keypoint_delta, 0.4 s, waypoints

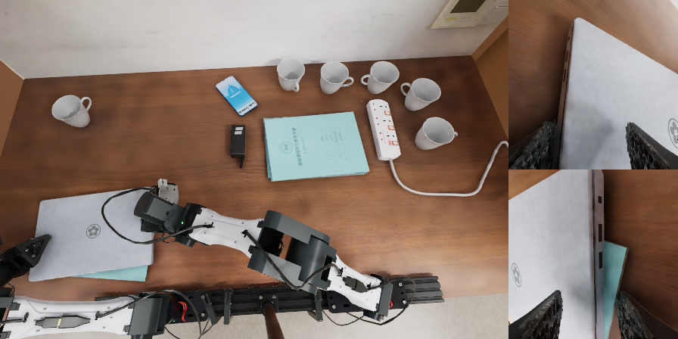R -293 763 146, -67 73 17, 74 66 8, 42. L -590 761 85, 27 55 79, 82 -56 11, 55. Camera 789, -1 93 36, 100 1 0

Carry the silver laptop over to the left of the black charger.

R486486489490486488483492492 L527505512520482496525504496
